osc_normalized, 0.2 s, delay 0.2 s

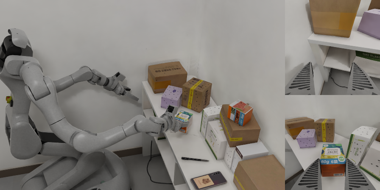R 554 -306 119, 74 44 -51, 52 -86 1, 77. L 517 220 -12, 77 -2 -63, -2 -100 0, 119. Base. Camera -287 -1488 1275, 38 73 -56, 89 -46 0

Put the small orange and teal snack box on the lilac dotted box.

[-0.004, 0.132, 0.060, 0.008, -0.004, -0.033, -0.22, 0.000, 0.000, 0.000, 0.000, 0.000, 0.000, -0.99, 0.000, 0.000, 0.000]
